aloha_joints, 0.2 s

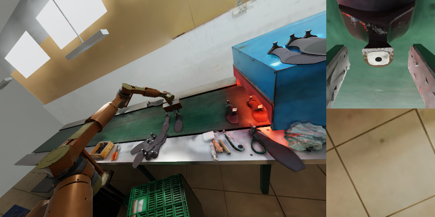R joints 116 -89 -70 -79 11 51 -7, 525 -414 -344, 35 2 -94, 1 -100 -2, 84. L joints 152 -38 -134 -49 -109 33 131, 947 696 31, 31 21 -93, -54 84 1, 35. Base. Head 45 40. Camera 327 24 617, 52 71 -47, 59 -70 -40
[2.657, -0.659, -2.339, -0.852, -1.895, 0.577, 2.284, 0.41, 2.031, -1.557, -1.213, -1.382, 0.189, 0.893, -0.121, 1.00, 0.000, 0.000, 0.000, 0.787, 0.696]

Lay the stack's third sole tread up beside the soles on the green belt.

[2.656, -0.659, -2.339, -0.852, -1.895, 0.578, 2.283, 0.42, 2.031, -1.557, -1.213, -1.382, 0.189, 0.893, -0.121, 1.00, 0.000, 0.000, 0.000, 0.786, 0.697]
